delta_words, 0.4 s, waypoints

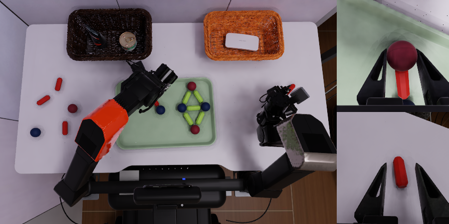R 464 823 205, 73 32 61, 62 8 -78, 35. L -73 844 214, -14 94 30, 91 0 42, 35. Camera 874, 0 99 15, 100 0 0

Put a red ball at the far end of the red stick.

R right 0 tipaway 1 open 1 L left 1 tipaway 0 open 15
